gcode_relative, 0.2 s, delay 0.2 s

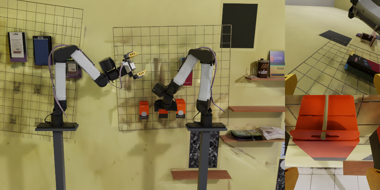R 236 -203 223, 76 0 -65, 1 -100 1, 82. L 112 -43 530, 11 -91 40, -22 -42 -88, 93. Camera -1370 -4 667, 98 -4 -21, -3 -100 1

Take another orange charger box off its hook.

T1 G91 G1 X9.3 Y1.8 Z-0.6 A-0.2 B0.1 C0.2 S82.4
T2 G91 G1 X0.0 Y0.0 Z0.0 A0.0 B0.0 C0.0 S94.0
